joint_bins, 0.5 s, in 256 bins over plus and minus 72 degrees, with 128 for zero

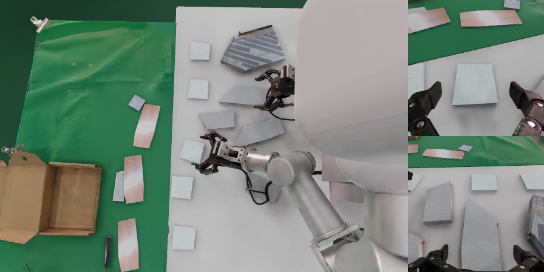R joints -34 22 -103 101 74 18 33, 116 -247 38, 65 1 -76, 1 -100 0, 104. L joints -18 -9 147 -94 47 53 -153, 314 -11 42, 69 -14 -71, -21 -98 0, 96. Camera 279 105 990, 2 -18 -98, -100 -9 0

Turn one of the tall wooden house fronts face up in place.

137 130 121 116 123 133 137 217 121 105 133 121 119 113 143 207
